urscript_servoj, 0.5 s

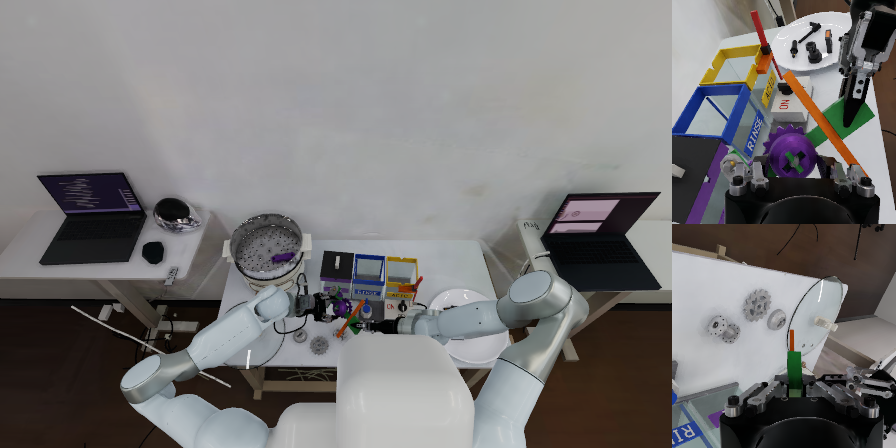R joints 54 56 -131 115 -29 -12 21, 413 -11 212, 29 77 -57, -29 64 72, 14. L joints 13 -33 34 -109 -24 29 39, 474 44 218, 30 -63 -71, -95 -11 -30, 56. Camera -68 36 1339, 64 1 -77, 1 -100 -1
servoj([0.9427, 0.9813, -2.2840, 2.0142, -0.5115, -0.2096, 0.3638]) # right
rq_move(215) # right
servoj([0.2232, -0.5826, 0.5871, -1.8938, -0.4123, 0.5084, 0.6731]) # left
rq_move(96) # left

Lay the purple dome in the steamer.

servoj([0.9427, 0.9812, -2.2835, 2.0145, -0.5115, -0.2104, 0.3646]) # right
rq_move(255) # right
servoj([0.0962, -0.5499, 0.7526, -1.8991, -1.4817, 0.7245, 0.0042]) # left
rq_move(212) # left
